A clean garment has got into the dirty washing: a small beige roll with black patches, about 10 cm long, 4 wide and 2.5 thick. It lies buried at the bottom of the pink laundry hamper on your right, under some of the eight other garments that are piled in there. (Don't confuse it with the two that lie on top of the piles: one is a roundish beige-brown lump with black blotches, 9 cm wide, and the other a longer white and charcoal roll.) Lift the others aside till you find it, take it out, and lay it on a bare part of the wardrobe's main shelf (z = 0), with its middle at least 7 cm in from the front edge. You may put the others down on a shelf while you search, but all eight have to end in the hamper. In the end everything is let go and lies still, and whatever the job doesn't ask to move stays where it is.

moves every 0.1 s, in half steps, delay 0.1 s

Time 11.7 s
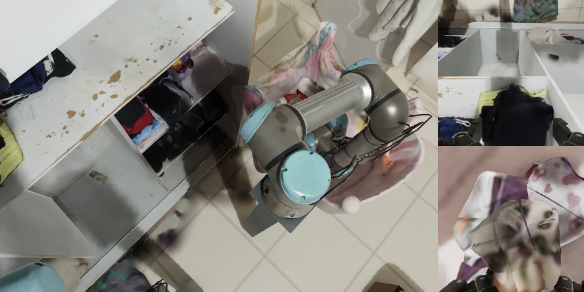C573 R638904376524597495405524519059 L381652262466589530430498428087

R500500497500500500460
R500500500500500500460
R500498500500500500460
hold
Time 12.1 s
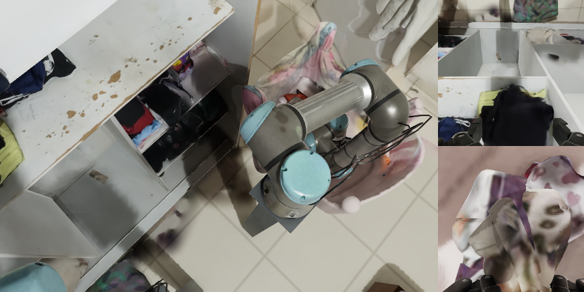C573 R638905376524597495405524519055 L381652262466589530430498428087

hold
hold
hold
R499486501
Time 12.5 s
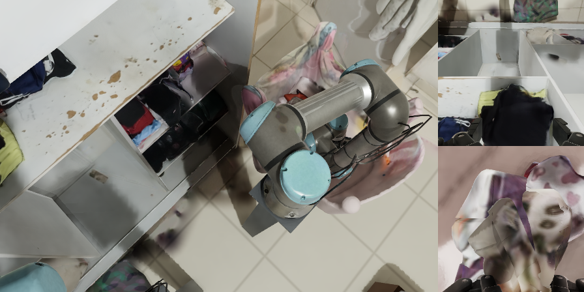C573 R637905376524597495405524519054 L381652262466589530430498428087

R497476503
R495464503
R492458503
R492462503
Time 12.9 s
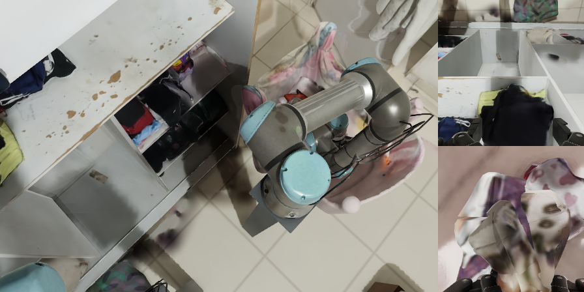C573 R637903376523597495405524519054 L381652262466589530430498428087

R492460503
R492458503
R492456503
R490454505
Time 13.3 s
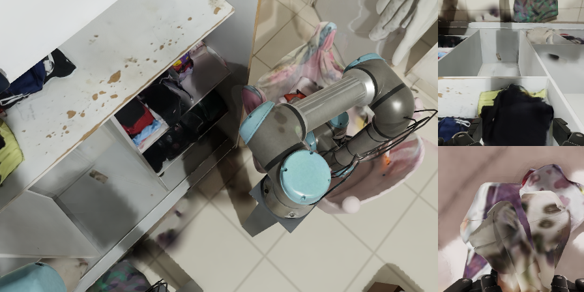C573 R636898376523597495405524519054 L381652262466589530430498428087

R492460503
R495470503
R497482503
R500490503
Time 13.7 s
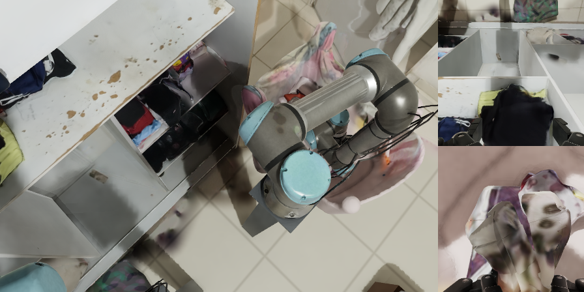C573 R634893376523597495405524519054 L381652262466589530430498428087

R500494503
R501496501
R501498501
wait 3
R485506508500502503490
R440524525502504510490
R376546545502510518490
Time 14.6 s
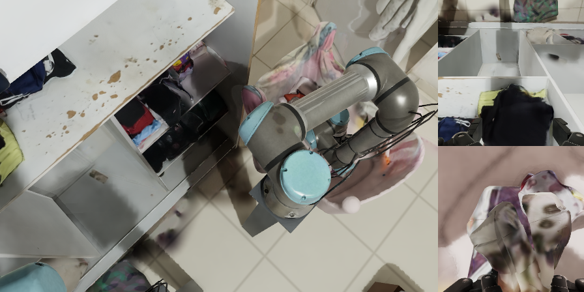C573 R634892377523597495405524519053 L381652262466589530430498428087

R305572556502516528490
R241590556498520536490
R283574539497518530490
R262576523493520532490
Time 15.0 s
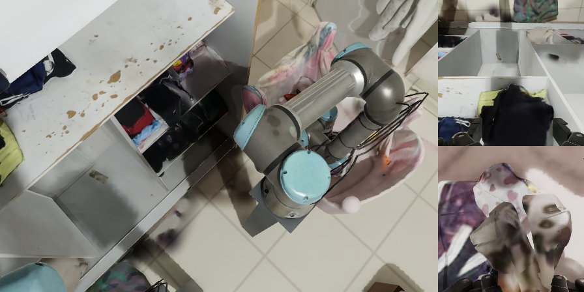C573 R615899383514599495404514524053 L381652262466589530430498428087

R261572504489522530490
R267568490486522528490
R305556484486518522490
R363538482488512516490
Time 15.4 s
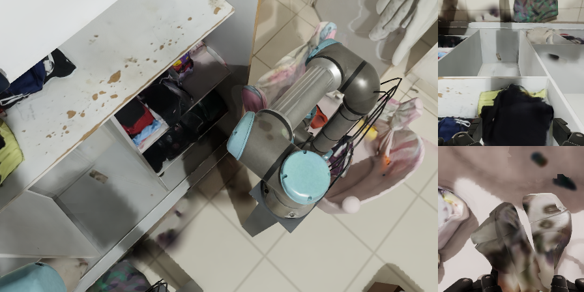C573 R587907386501600491405504532053 L381652262466589530430498428087

R416524486492508509490
R454514488495504506490
R477508493
R487506494
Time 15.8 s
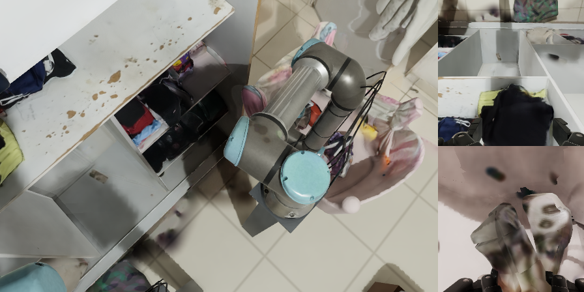C573 R575911384496599488407501536053 L381652262466589530430498428087

R491504495
R494504495
R496502496
R498502496
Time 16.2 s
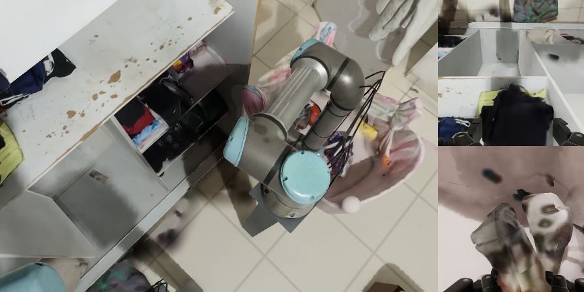C573 R573911384495599487407500536053 L381652262466589530430498428087

hold
hold
hold
hold
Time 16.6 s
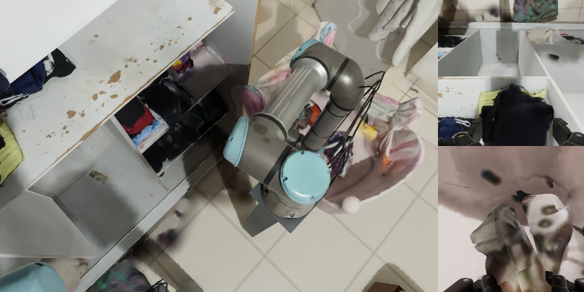C573 R573912384495599487407500536053 L381652262466589530430498428087

R501510501
R501522501
R501534501
R501542501
R501546501
R501548501
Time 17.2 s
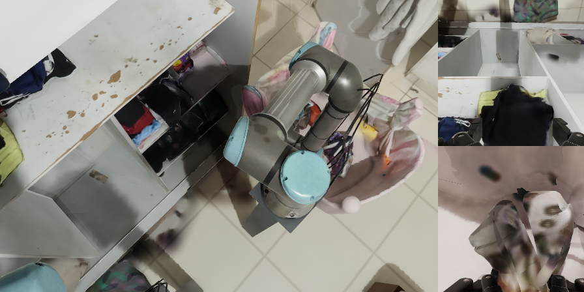C573 R573915384495599487407500536053 L381652262466589530430498428087

R501536501500500500536
R501526501500500500536
R501514501500500500536
R501506501501500499536
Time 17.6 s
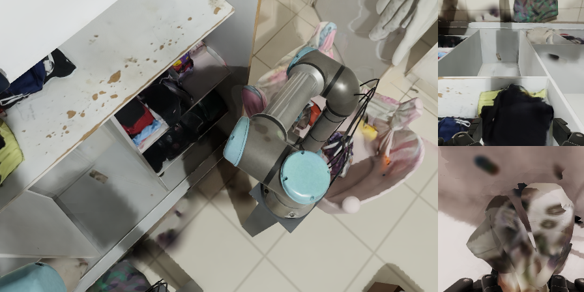C573 R573920383495599487407500536055 L381652262466589530430498428087

R500502503501500499530
R502500504501500499514
R503500505
R502500504
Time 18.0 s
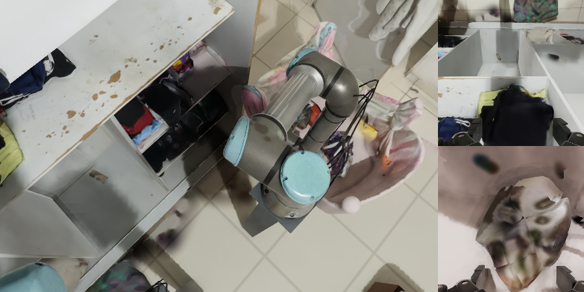C573 R573920383495599487407500536088 L381652262466589530430498428087

hold
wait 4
R501488499
R503476500
R504464501
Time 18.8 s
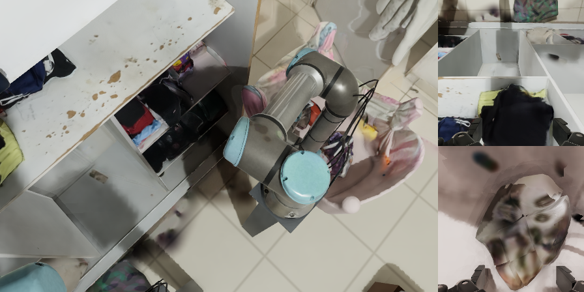C573 R573920384495599487407500536088 L381652262466589530430498428087

R509456505
R510454504
R512454505
R512452505
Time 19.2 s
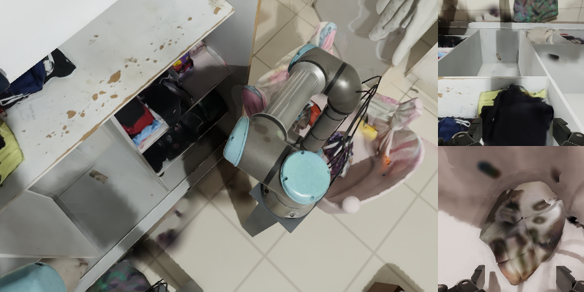C573 R573916384495599487407500536088 L381652262466589530430498428087

R512450505
R512450505
R510452504
R507464504
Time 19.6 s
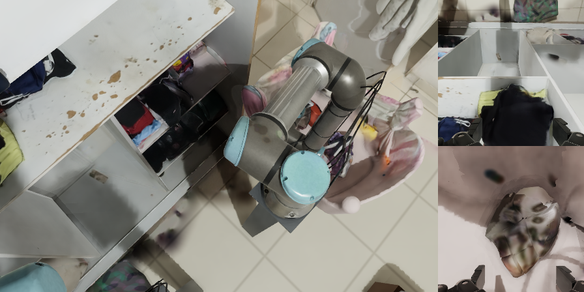C573 R574910384495599487407500536088 L381652262466589530430498428087

R506476503
R506486503
R506492503
R503494503
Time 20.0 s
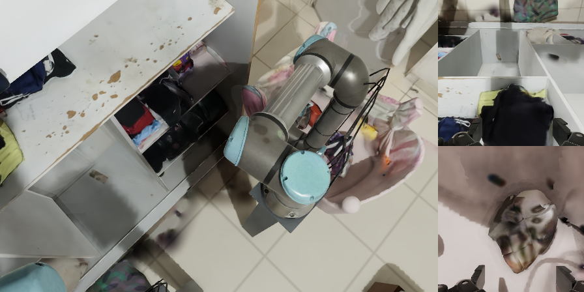C573 R575907384495599487407500536088 L381652262466589530430498428087

R503496503
hold
hold
hold
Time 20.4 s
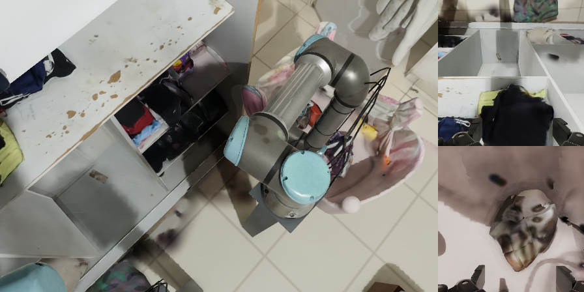C573 R575906384495599487407500536088 L381652262466589530430498428087

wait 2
R530498508501504501500
R611484529506514500500
R725464543511526497500
R712464539511524497500
R803444524514534494500
R738454509511526494500
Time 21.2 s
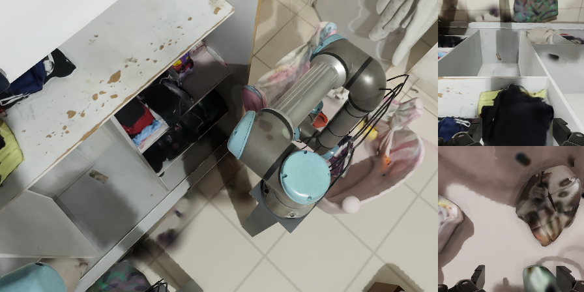C573 R594903389495599491410500543088 L381652262466589530430498428087

R802438480512532492500
R732450477511524494500
R762440450511528491500
R694454456508520494500
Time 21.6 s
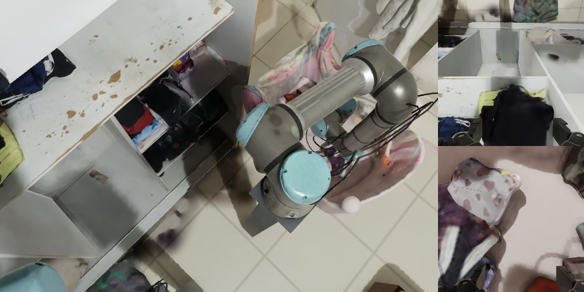C573 R627897388497600496416500554088 L381652262466589530430498428087

R672458452507518495500
R616470464504512496500
R572482476503508497500
R542490486
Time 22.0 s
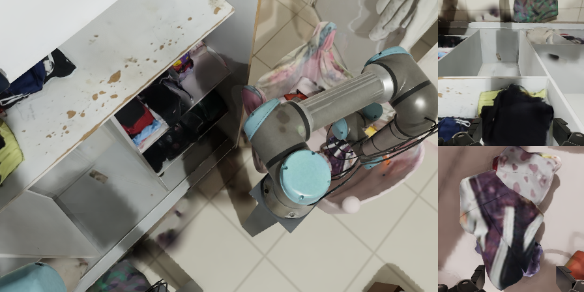C573 R648892383499600499420500560088 L381652262466589530430498428087

R519494493
R510498498
R504498498
hold
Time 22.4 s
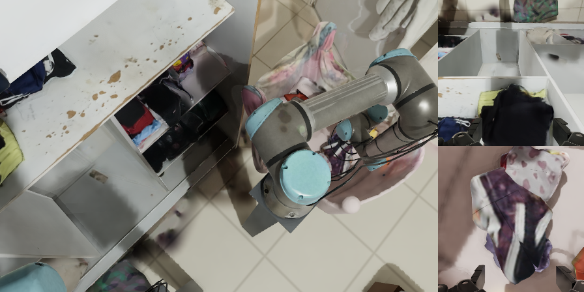C573 R651891382500600500421500562088 L381652262466589530430498428087

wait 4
R497512500
R497524500
R496536502
R493546499
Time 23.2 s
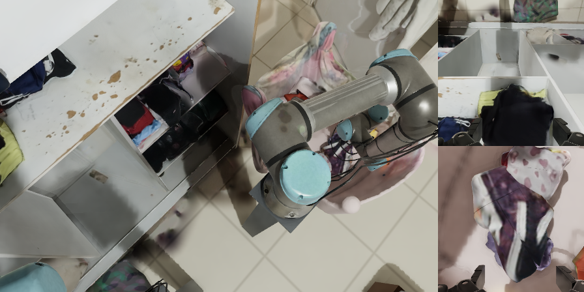C573 R652892382500600500421500562088 L381652262466589530430498428087

R493552499
R493548499
R493548499
R493548499
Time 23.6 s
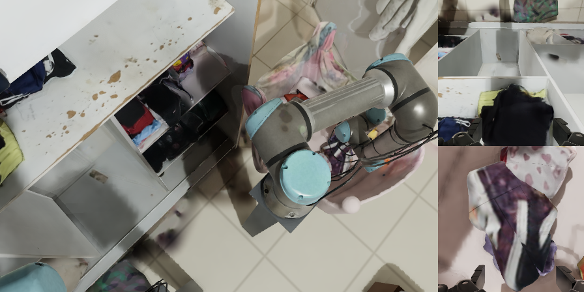C573 R652897382500600500421500562088 L381652262466589530430498428087

R493550499
R492552500
R492554500
R492548500
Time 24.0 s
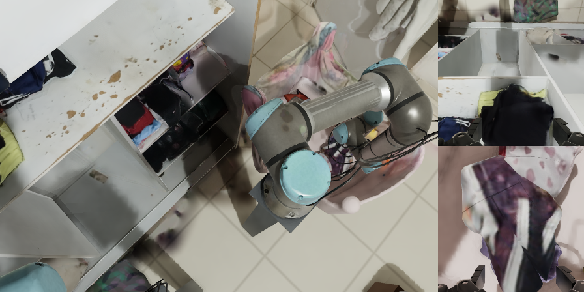C573 R652902382500600500421500562088 L381652262466589530430498428087

R493536499500500500460
R493524499500500500460
R496516499499500501460
R496510499
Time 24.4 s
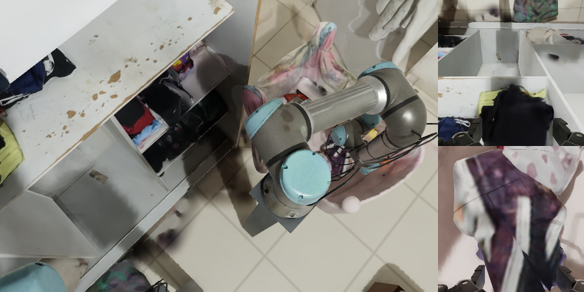C573 R651907382501600500421500562081 L381652262466589530430498428087

R496508499499500501460
R494506497499500501460
R496504499500500500460
R496502499500500500460
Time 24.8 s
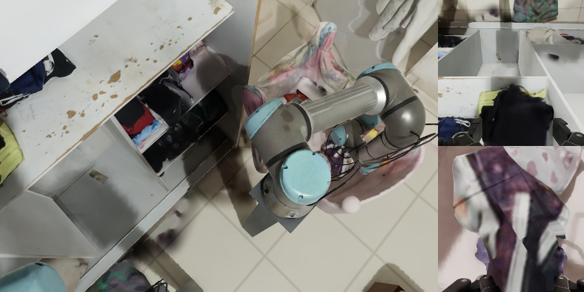C573 R651908382500600500421500562056 L381652262466589530430498428087

R499500499500500500460
hold
hold
hold
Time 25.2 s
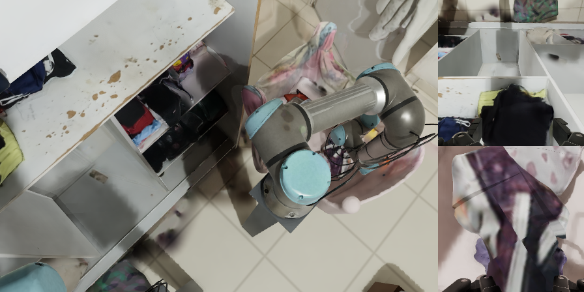C573 R651908382500600500421500562056 L381652262466589530430498428087

hold
R501486501
R501474501
R503462503
R504454504
